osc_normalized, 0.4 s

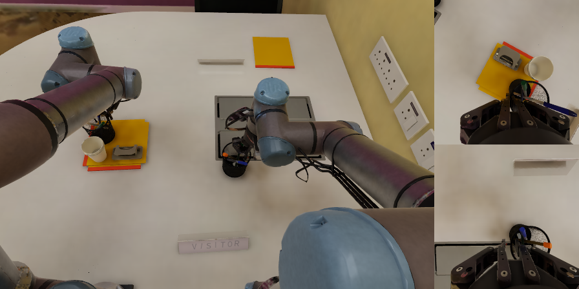R 431 -130 93, 4 3 -100, 0 100 3, 26. L 584 351 98, -2 3 -100, -50 86 4, 6. Camera -10 5 857, 53 -3 -85, -2 -100 3

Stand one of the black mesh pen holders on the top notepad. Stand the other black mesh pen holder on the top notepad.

[0.000, 0.000, 0.000, 0.000, 0.000, 0.000, 0.41, -0.002, 0.001, 0.001, 0.003, 0.001, 0.003, 0.99]
